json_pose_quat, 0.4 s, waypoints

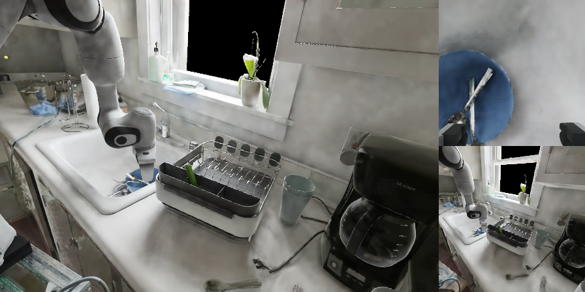R 490 -58 -36, 9 10 -99, -67 -73 -13, 78. Camera -109 -601 483, 85 32 -42, 40 -91 11
{"arm": {"position": [0.490, -0.058, -0.036], "rotation": [0.062, -0.929, 0.363, -0.022], "gripper": 0.078}}

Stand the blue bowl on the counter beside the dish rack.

{"arm": {"position": [0.490, -0.059, -0.041], "rotation": [0.063, -0.928, 0.366, -0.023]}}
